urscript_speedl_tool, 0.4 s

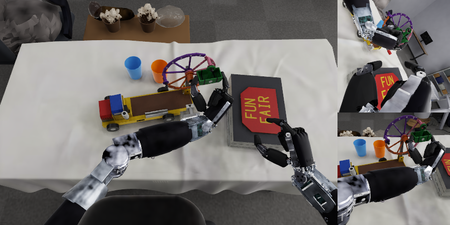R 255 571 212, -61 21 76, 37 -77 52, 47, tips 28 6 146, 17 75 142, 2 26 75, -14 30 76, -32 34 79. L 122 573 379, -16 -50 85, 98 -1 18, 69, tips -16 2 143, -7 93 137, 6 33 70, 22 35 69, 39 39 69. Camera 772, 0 91 42, 100 0 0

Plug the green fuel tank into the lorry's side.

speedl(in_tool([0.000, 0.000, 0.000, 0.00, 0.00, 0.00]), a=5) # right
rq_move(127) # right
set_thumb([0.000, 0.000, 0.000]) # right
set_index([0.000, 0.000, 0.000]) # right
set_middle([0.000, 0.000, 0.000]) # right
set_ring([0.000, 0.000, 0.000]) # right
set_little([0.000, 0.000, 0.000]) # right
speedl(in_tool([0.004, 0.001, -0.004, 0.00, 0.00, 0.00]), a=5) # left
rq_move(199) # left
set_thumb([0.000, 0.000, 0.000]) # left
set_index([0.000, 0.000, 0.000]) # left
set_middle([0.000, 0.000, 0.000]) # left
set_ring([0.000, 0.000, 0.000]) # left
set_little([0.000, 0.000, 0.000]) # left
